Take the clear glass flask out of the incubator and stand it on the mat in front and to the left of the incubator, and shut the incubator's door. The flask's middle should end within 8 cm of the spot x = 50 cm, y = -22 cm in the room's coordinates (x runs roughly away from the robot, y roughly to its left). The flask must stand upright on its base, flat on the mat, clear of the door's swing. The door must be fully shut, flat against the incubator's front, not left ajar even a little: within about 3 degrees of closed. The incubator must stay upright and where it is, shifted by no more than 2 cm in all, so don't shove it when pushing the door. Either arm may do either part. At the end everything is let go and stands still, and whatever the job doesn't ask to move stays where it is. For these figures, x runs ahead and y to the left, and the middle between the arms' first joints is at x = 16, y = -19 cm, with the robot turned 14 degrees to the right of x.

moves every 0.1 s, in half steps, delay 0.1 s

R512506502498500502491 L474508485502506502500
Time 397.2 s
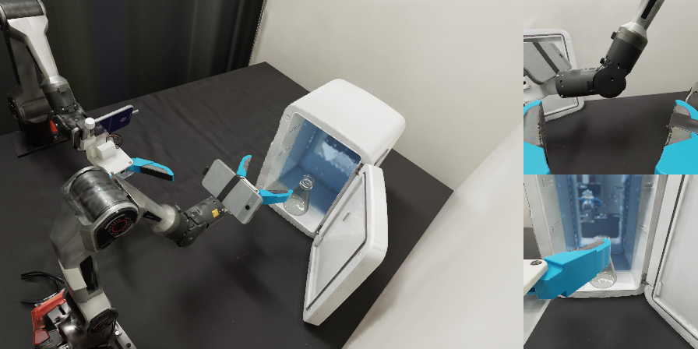C543 R555667423573498569569497427134 L484662377577499436437511423134

R522512504495500505491 L450516471503514505500
R530514503493500505495 L433520462505518505500
R534512506493500505490 L424516459505520505500
R534510506493500505491 L419512454504520503500
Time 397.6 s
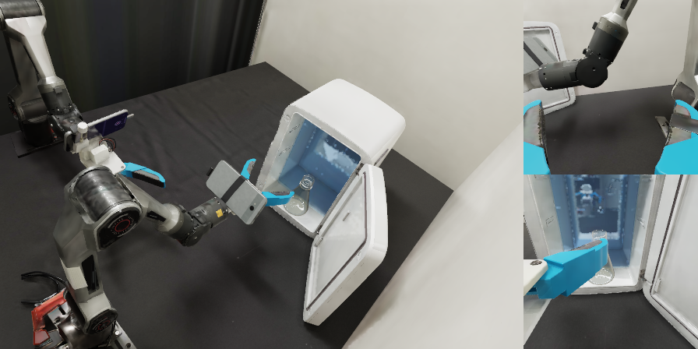C543 R558670423573503568568497427123 L477666374573504432432511427134

R534510506495500505495 L417512453504522503500
R524504504 L439506465502516502500
R524504504495500503491 L443506468502516502500
R528506505495500503491 L435508464504516503500
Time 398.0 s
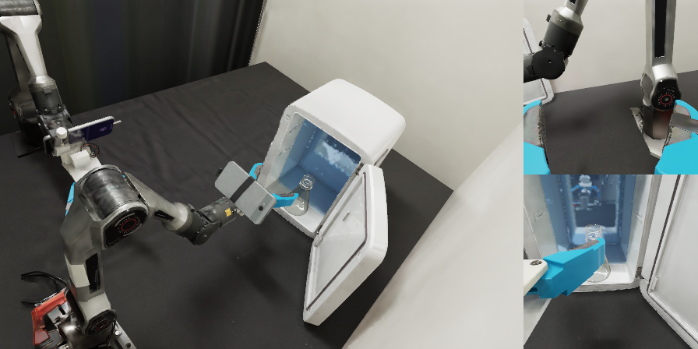C543 R562673423573508568568497427113 L465670366565508425424512436134

R534508506493500505495 L422512456506520503500
R526504504 L439508467504516503500
R526506504495500503491 L442508470504514503500
R528506503495500503491 L437508467504516503500
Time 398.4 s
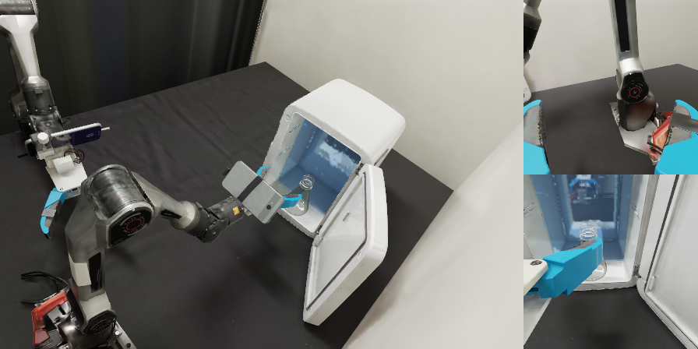C543 R566675424573512568568496427106 L455674360558512419419512443134

R534508504495500503495 L426512459504520503500
R526504502 L444506470502514502500
R526504502495500503491 L442508470504514503500
R528506503495500503491 L437516467506516503500
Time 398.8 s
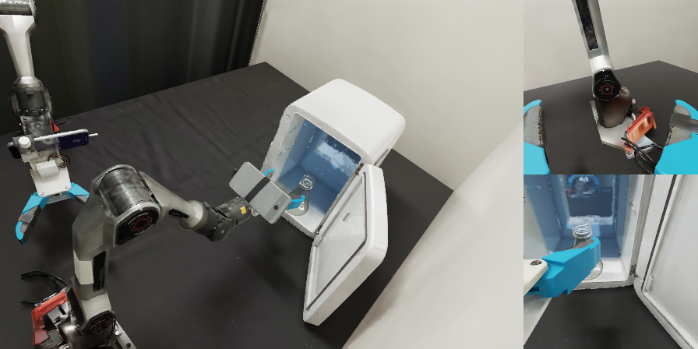C543 R569678424572516567568496427098 L445676354550514414413512451134

R532506503493500503495 L433518464506516503500
R526504502 L446514470504512503500
R524504502495500503491 L458512473504510503500
R522502502497500504491 L466508476504508501500
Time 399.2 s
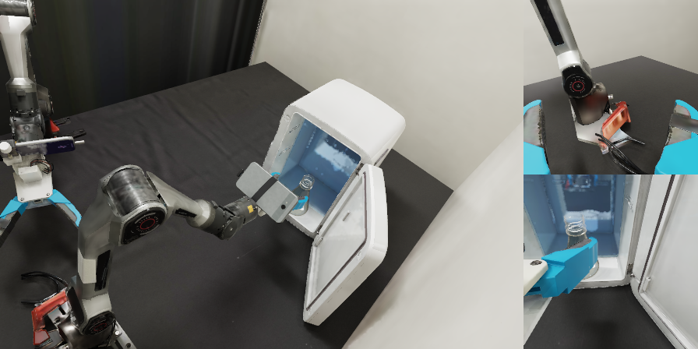C543 R573680425572520567569495428087 L433680349541519411409511460134

R522500500497500504495 L470504477502508500500
R518498499 L475500479500506500500
R516498499 L481498482500506500500
R514496500498500500500 L483496483
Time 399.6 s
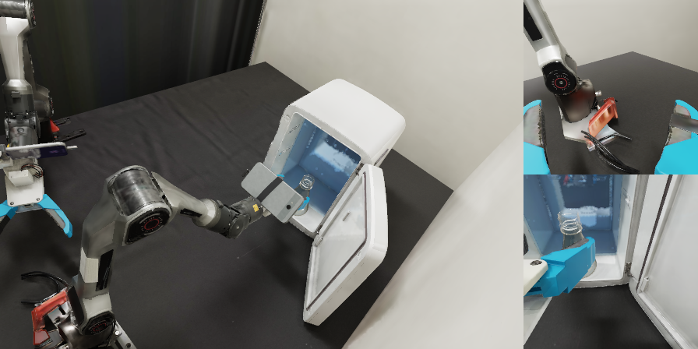C543 R575681425571522567569496428082 L429682347538521410407512464134

R514496500 L485494483500504500500
R514494500 L483494483
R514494498498502500500 L487496483500504500500
R514494498 L490494486
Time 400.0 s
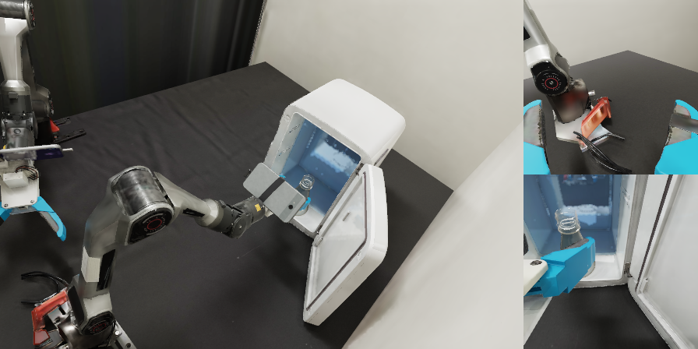C543 R576682425571523566569495428082 L426683345535522409407512467134

R511494498 L494492489
R508492499 L495490491
R506492499 L497490491
R506490501 L499490492
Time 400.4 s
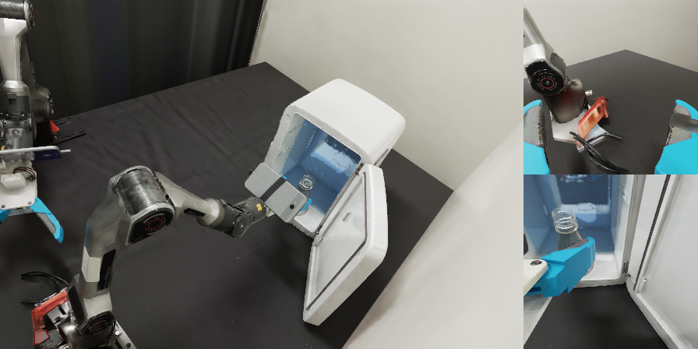C543 R577683425571524566569495428082 L425683345535522409406512467134

R506490499 L499490492
R506492499 L499492494
R504494499 L500496498
R502496498
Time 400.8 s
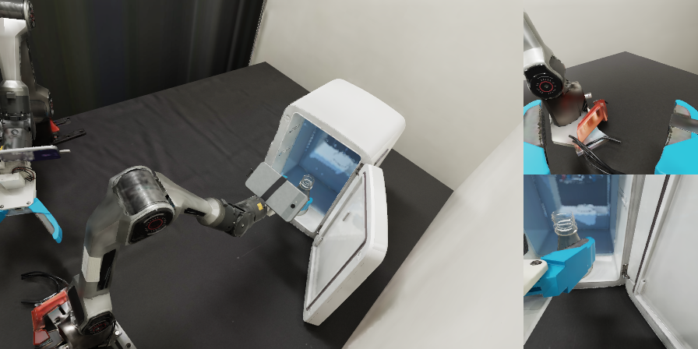C543 R578682425571524566569495427082 L425682344534521409406512468134

hold
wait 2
R515502517500500500495
R530506536500498500495
R539510547500498500494
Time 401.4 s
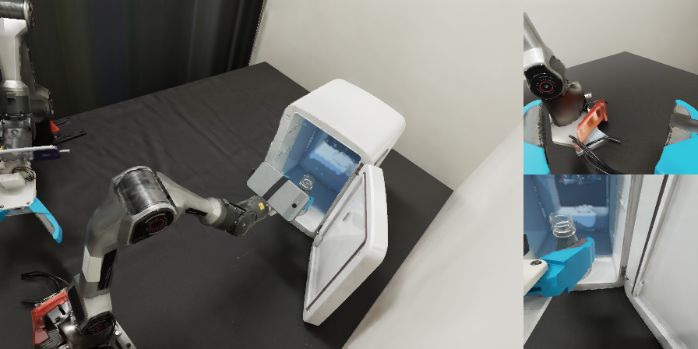C543 R581681426572523565568495427078 L425682344534521409406512467134

R534514550
R518512536
R513510533
R513506531
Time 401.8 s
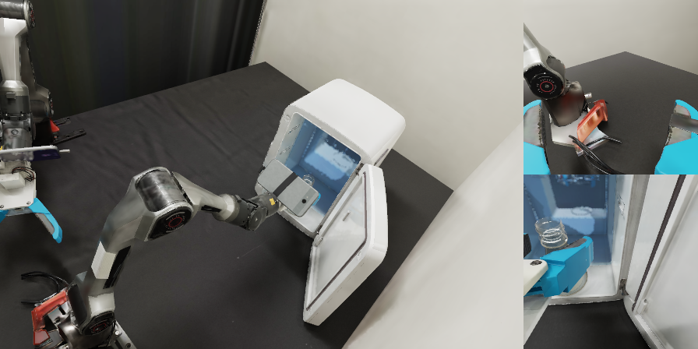C543 R586683432571524566569494428075 L425682344534521409406512467134

R510504524
R507506519502498502495
R505506519502498502495
R504504515502500502490
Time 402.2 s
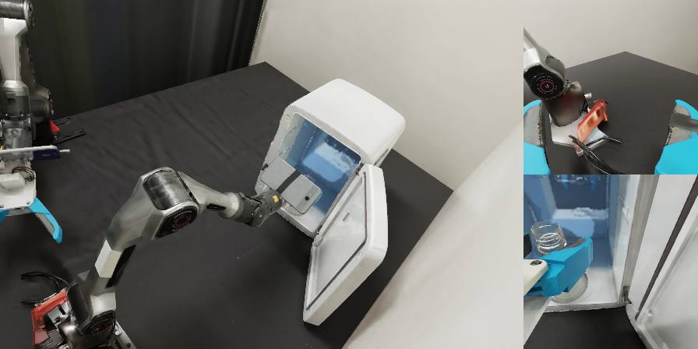C543 R588684435571524566569495428071 L425682344534521409406512467134

R498504510500500500490
R495502507500498500490
R495500507500498500490
R495500507500500500490
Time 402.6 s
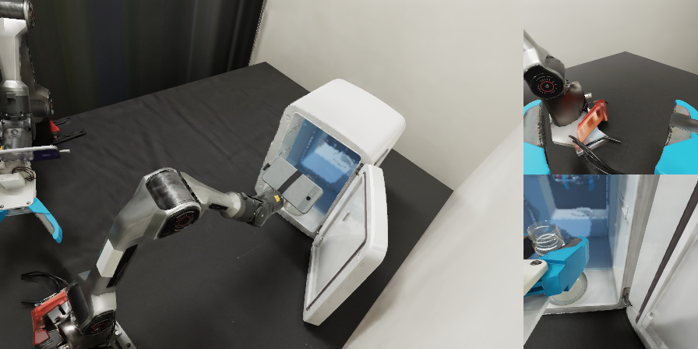C543 R589685435571524566569495428058 L425682344534521409406512467134

R495500507500498500490
R497500506500500500490
R497500504500500500490
R498500502500500500490
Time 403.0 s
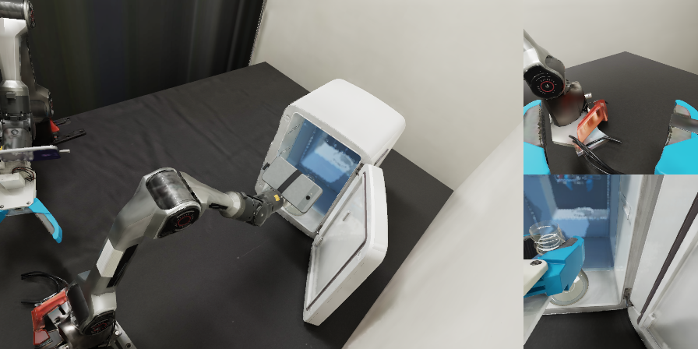C543 R588685436571524566569495428043 L425682344534521409406512467134

R502500500500500500490
R502500500500500500490
R500500500500500500495
R500500500500500500495
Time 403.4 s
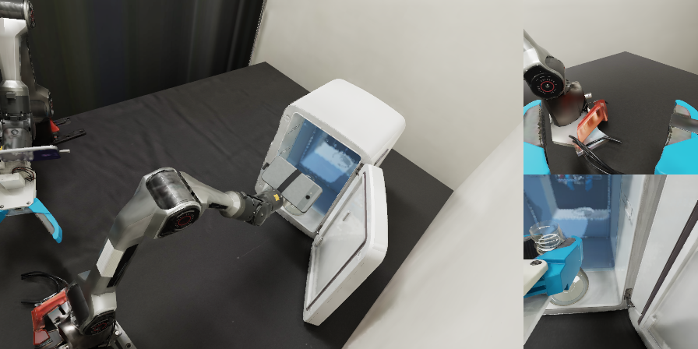C543 R588685436571524566569495428038 L425682344534521409406512467134

R495482495500500500495
R491464490500500500505
R491468492
R492470497
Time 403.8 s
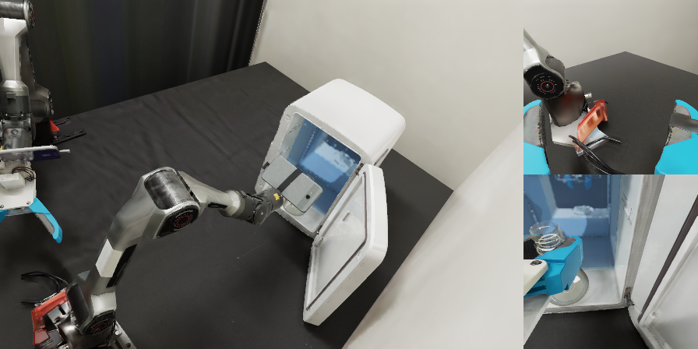C543 R588684436571525566569495428038 L425682344534521409406512467134

R496474499
R498476500
R498476500
R498478500
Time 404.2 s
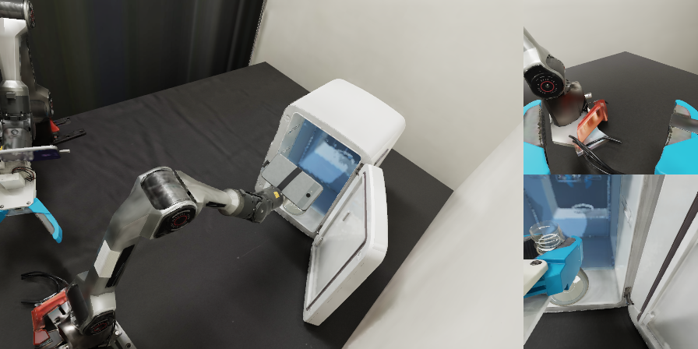C543 R587683435571526566569495428038 L425682344534521409406512467134

R500486500
R500494500
hold
hold
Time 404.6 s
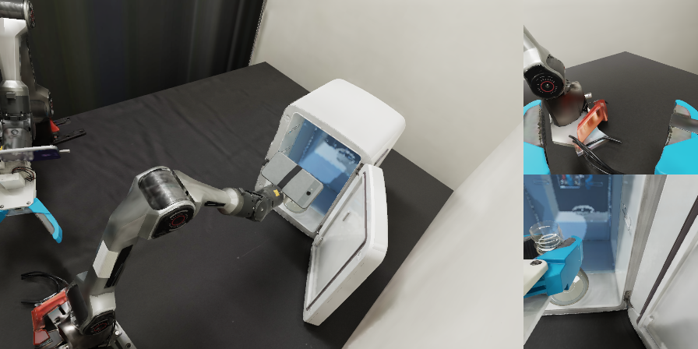C543 R587681436571524566569495428038 L425682344534521409406512467134

R481498481
R462498461
R445500444
R442500437
R456500452
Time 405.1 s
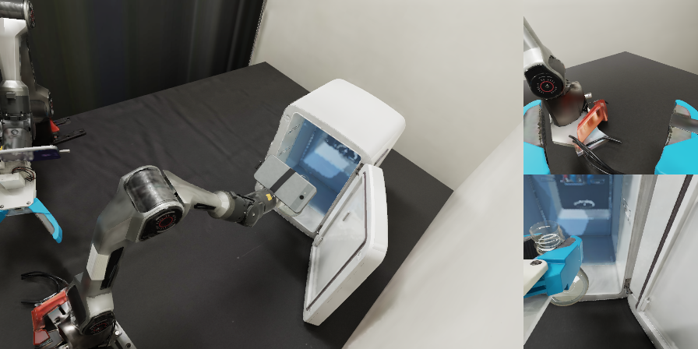C543 R579680428570525567570495428038 L425682344534521409406512467134

R451500457502498500500
R440500457502496500500
R436500459
R425504475500492500500
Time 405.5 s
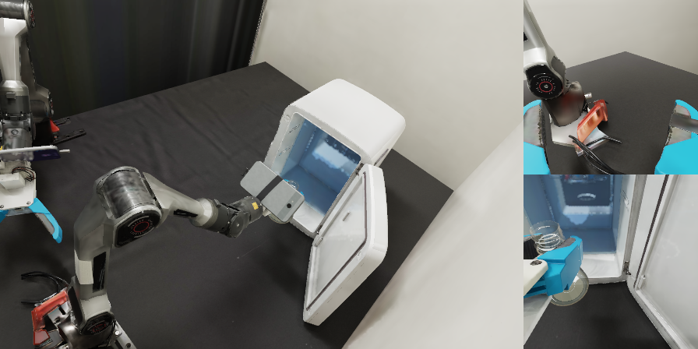C543 R572680421570524567570495429038 L425682344534521409406512467134

R418506492502488500500
R413508501502486500500
R409508521502484500500
R409510535500484500500
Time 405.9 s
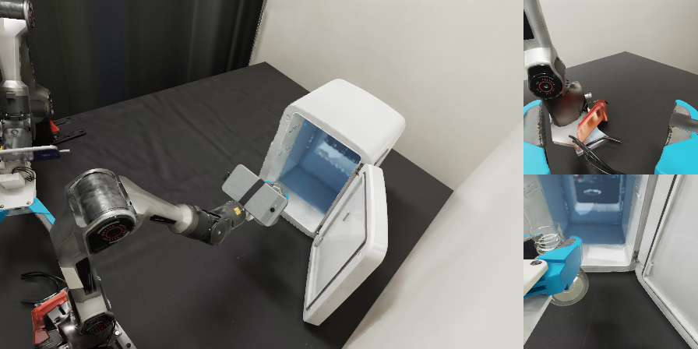C543 R560680419567524570573495432038 L425682344534521409406512467134

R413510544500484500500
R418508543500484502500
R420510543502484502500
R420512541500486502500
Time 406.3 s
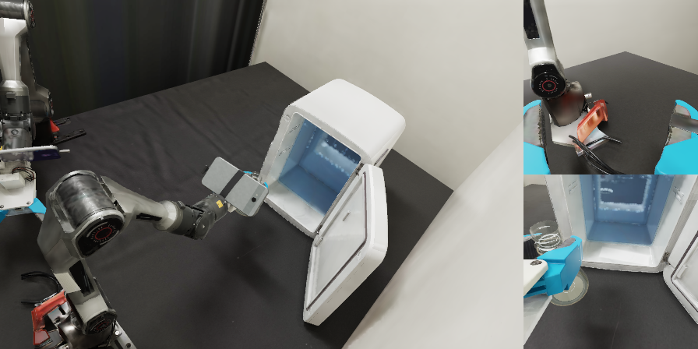C543 R543680427558524578581494442038 L425682344534521409406512467134

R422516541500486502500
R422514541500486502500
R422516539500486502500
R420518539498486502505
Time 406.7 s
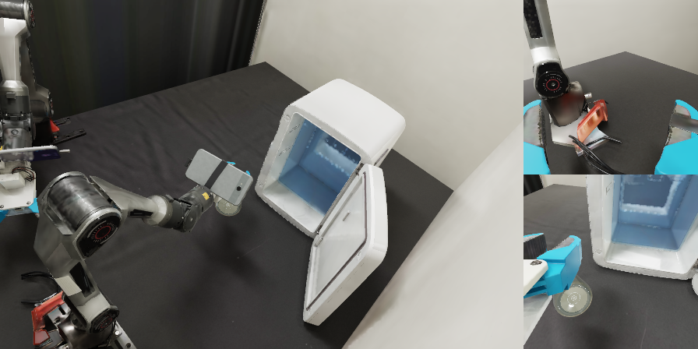C543 R532680434552524582585494448034 L425682344534521409406512467134

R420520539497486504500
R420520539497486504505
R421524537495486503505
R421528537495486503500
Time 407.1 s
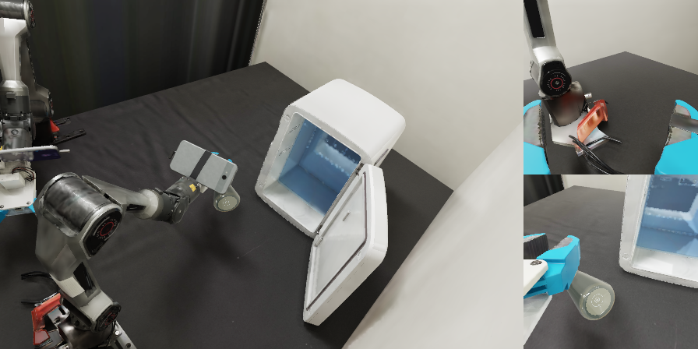C543 R519680442544523587590495456027 L425682344534521409406512467134

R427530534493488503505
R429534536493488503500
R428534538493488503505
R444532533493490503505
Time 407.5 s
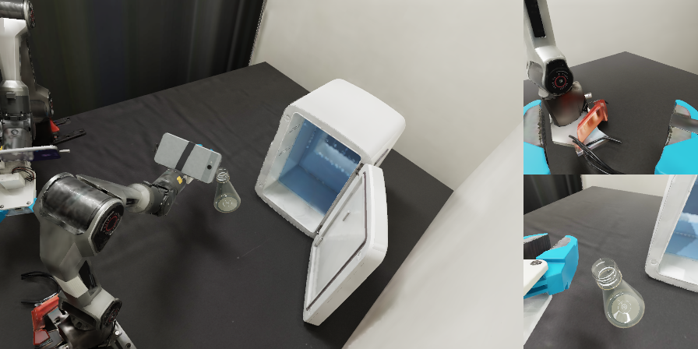C543 R504681449535523591594495465021 L425682344534521409406512467134

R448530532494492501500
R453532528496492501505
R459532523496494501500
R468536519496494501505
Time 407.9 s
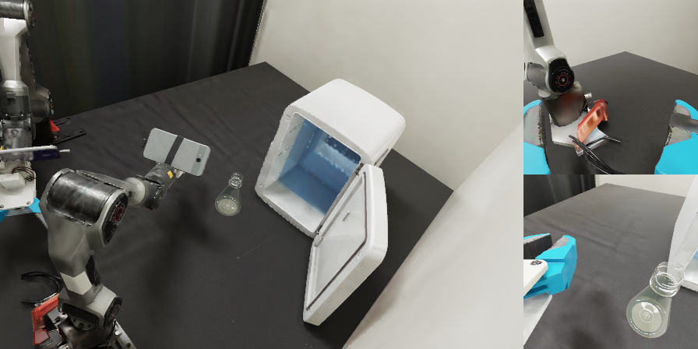C543 R496683453530524592595495470015 L425682344534521409406512467134

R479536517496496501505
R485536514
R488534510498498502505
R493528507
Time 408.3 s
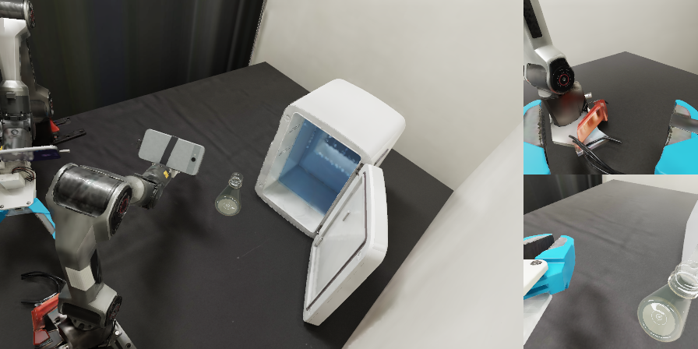C543 R492687455528525593596495473009 L425682344534521409406512467134

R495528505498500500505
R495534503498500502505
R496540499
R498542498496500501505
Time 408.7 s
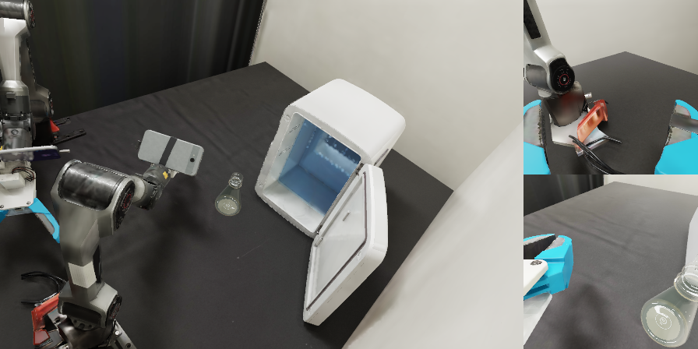C543 R492688457527523593596495473002 L425682344534521409406512467134

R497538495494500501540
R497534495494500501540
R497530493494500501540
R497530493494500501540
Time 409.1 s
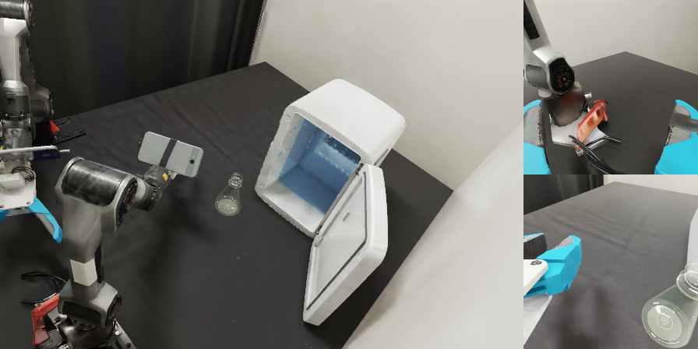C543 R492689457527523593596495473039 L425682344534521409406512467134

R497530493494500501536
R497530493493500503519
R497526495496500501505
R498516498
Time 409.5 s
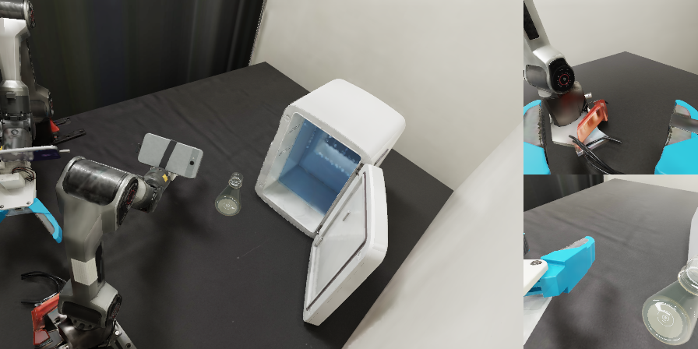C543 R491692456527525593596495473081 L425682344534521409406512467134

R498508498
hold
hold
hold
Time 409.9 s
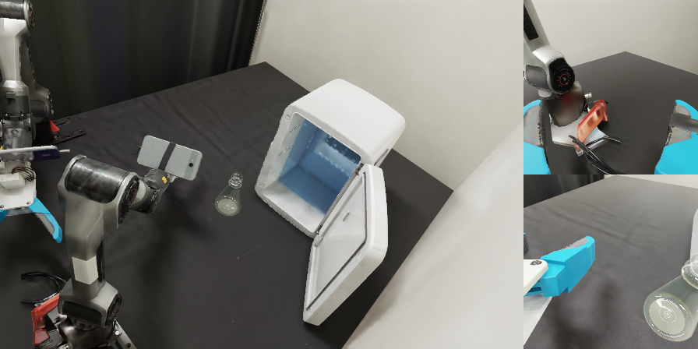C543 R491693456527526593596495474081 L425682344534521409406512467134

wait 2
R513496474500506500500
R523494449500508500500
R533488428500512500500
R538480421502514500500
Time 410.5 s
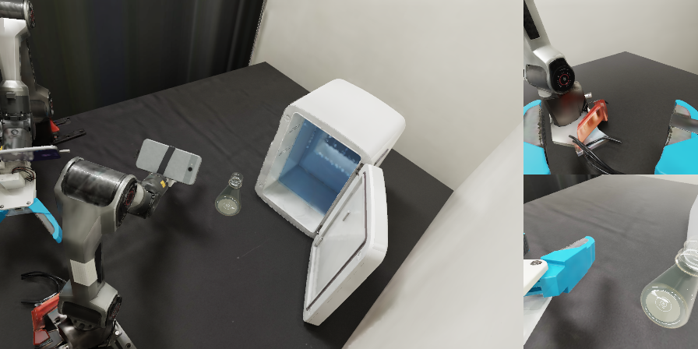C543 R492694451529527592596495472081 L425682344534521409406512467134

R535478439502512498500
R541480438502512498500
R548484435502514498500
R548488435502514500500
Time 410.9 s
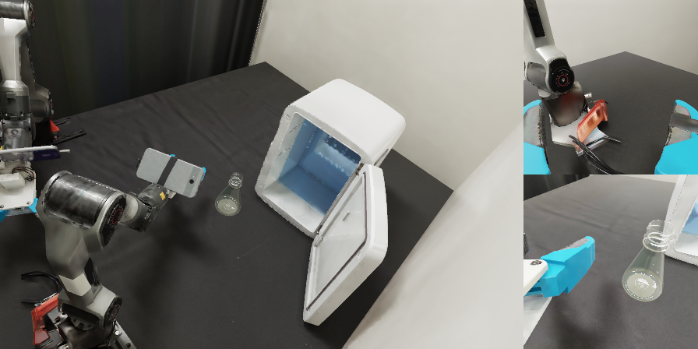C543 R500691438537526589593495463081 L425682344534521409406512467134

R549490439500514500500
R556490445500516500500
R555492451500516500500
R558500457498516500500
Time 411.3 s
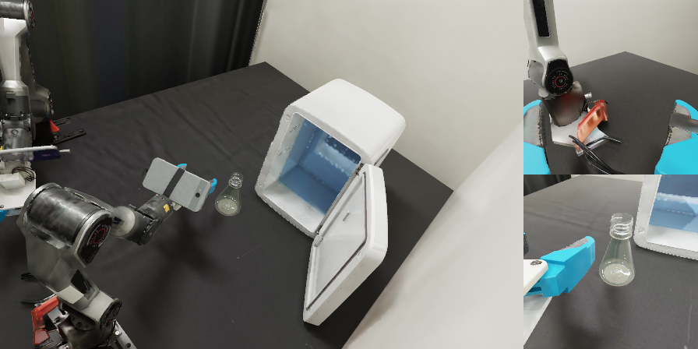C543 R508690430544525586589495456081 L425682344534521409406512467134

R555502463498516500500
R552502470498514500500
R541500477498510500500
R536500482498510500500
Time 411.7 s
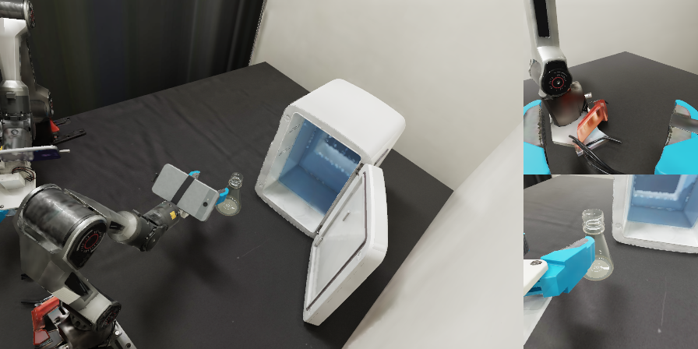C543 R518690424553525581584495447081 L425682344534521409406512467134

R529502487500508502500
R526502490500506502500
R526500492500506502500
R523500496
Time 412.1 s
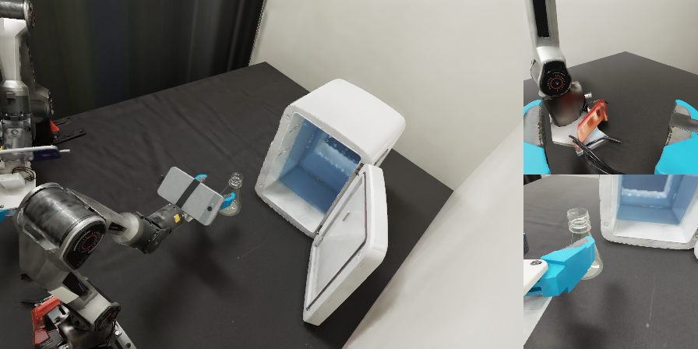C543 R522690421556525579582495443081 L425682344534521409406512467134

R520500499498504500500
R520498499
R520498499500504500500
R516498501
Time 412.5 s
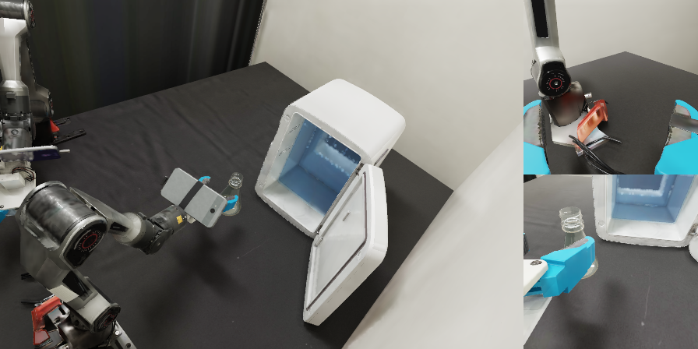C543 R525690420558525578581495441081 L425682344534521409406512467134

R510498504
R508494503
R508494503
R508494503
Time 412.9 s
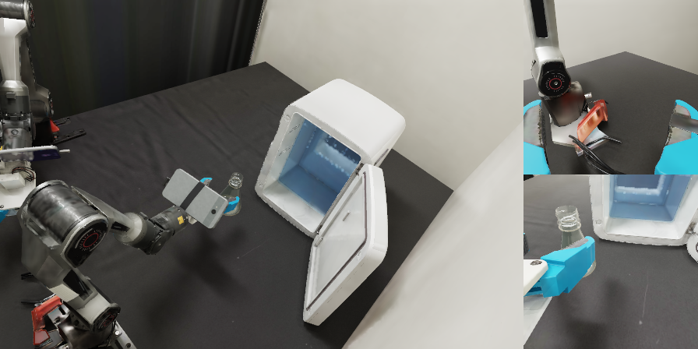C543 R525691420558526577581495441081 L425682344534521409406512467134

R506496503
hold
R500504500
R500506500
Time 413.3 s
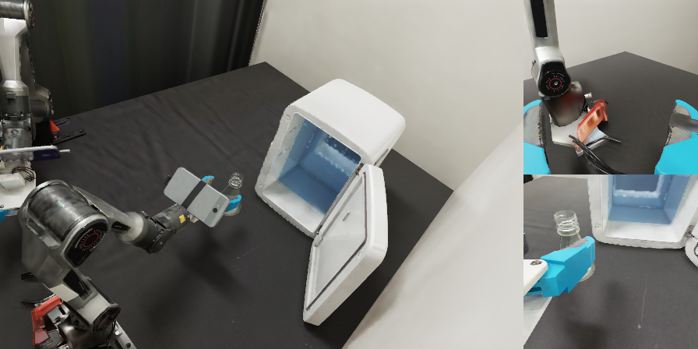C543 R526690421558525577581495441081 L425682344534521409406512467134

R500504498
hold
hold
hold
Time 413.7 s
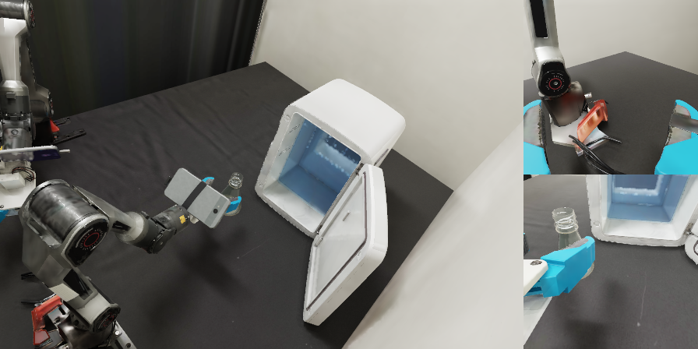C543 R526690421558526577580495441081 L425682344534521409406512467134

R498498502
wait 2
R511500520
R526504539
R534506550500500498493
R534504552500500498493
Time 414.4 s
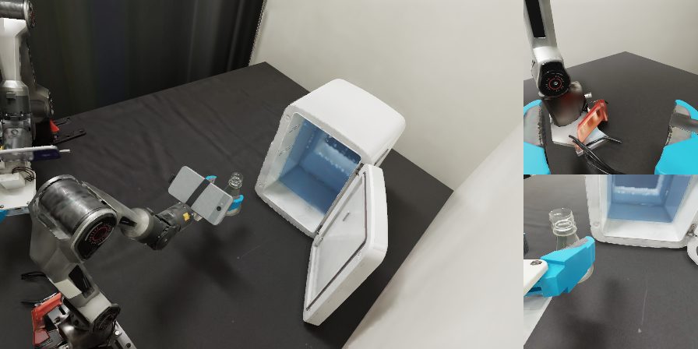C543 R529692425558527577580495441079 L425682344534521409406512467134

R522498536502500498495
R519496530
R518500527
R514498523
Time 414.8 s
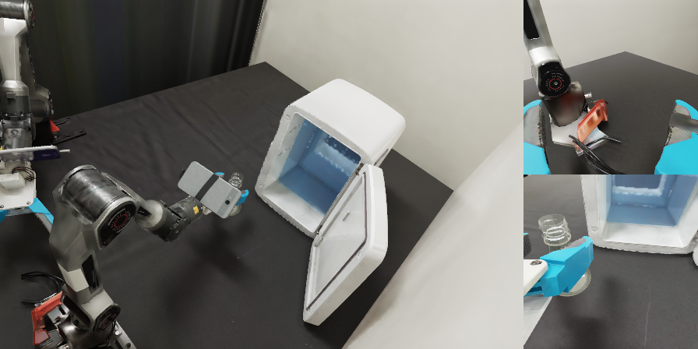C543 R533693430558527577580495441074 L425682344534521409406512467134

R511496520
R509496518
R508496514502500498492
R505494507502500498492
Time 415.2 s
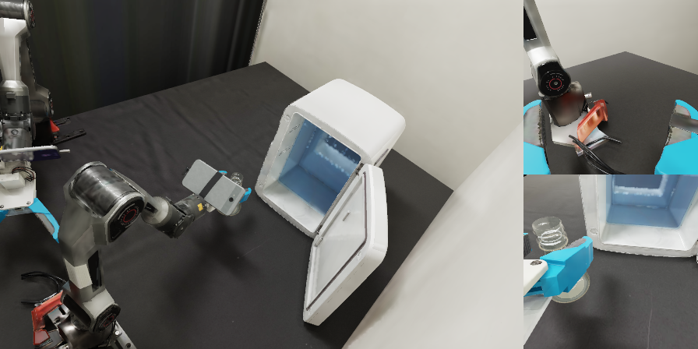C543 R535694433558527577581495441071 L425682344534521409406512467134

R501494504502500498485
R499494504502500498485
R499494504502500498485
R499494504502500498485
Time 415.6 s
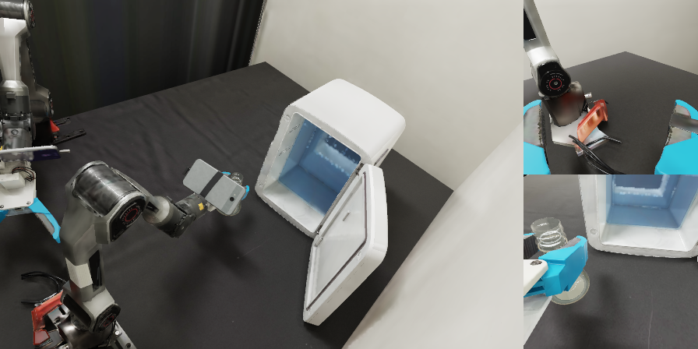C543 R535693433558527577581495441052 L425682344534521409406512467134

R502494502502500498485
R502496502502500498485
R502498500500500498485
R500498500500500500485
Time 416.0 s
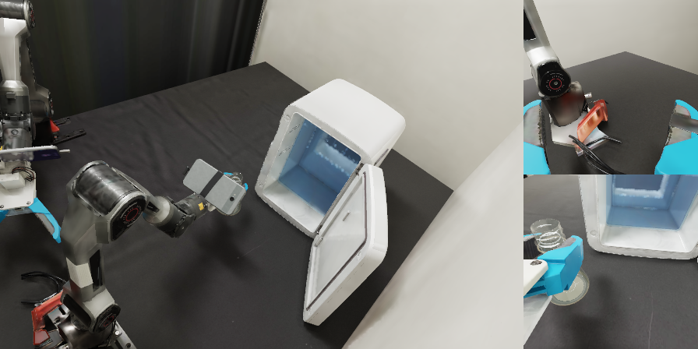C543 R535693433558526577581495441039 L425682344534521409406512467134

R500498500500500500492
R500498500500500500492
R500480500500500500492
R500462500
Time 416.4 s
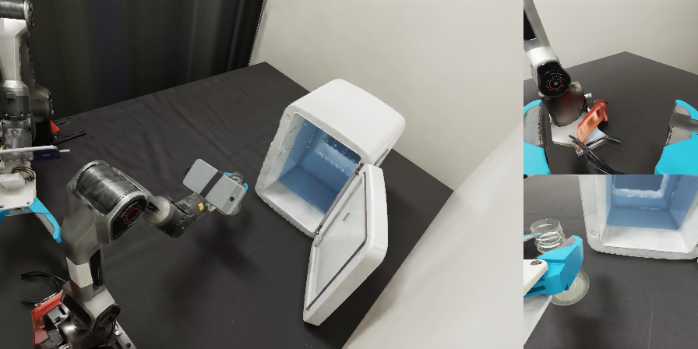C543 R535693433558526577581495441039 L425682344534521409406512467134

R500466500
R500474500
R498486500
R498492500
